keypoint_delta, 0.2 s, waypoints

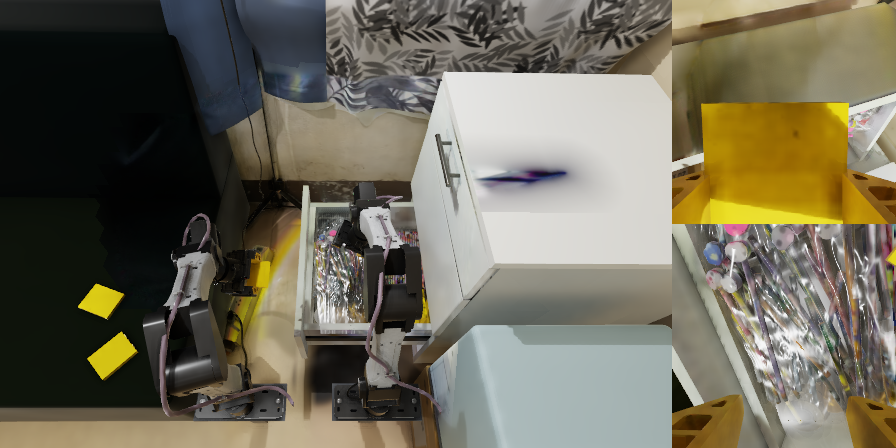R 57 911 504, -21 97 15, 92 25 -31, 52. L -190 882 407, 46 84 28, 3 -33 94, 60. Camera 1299, 2 84 54, 100 -2 0

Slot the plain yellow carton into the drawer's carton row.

R475485486468484474460498504 L507501519506501488515488510
